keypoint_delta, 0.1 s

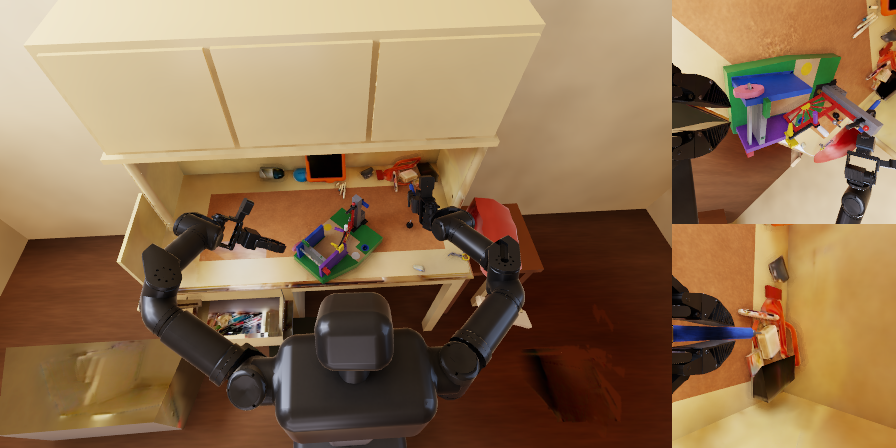R 301 1149 910, -7 53 84, 100 -1 9, 16. L -208 1106 638, 82 57 2, 42 -58 -70, 17. Camera 1249, -1 83 55, 100 1 0

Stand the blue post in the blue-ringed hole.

R503493477491499497459499499 L500500500501497497498503503
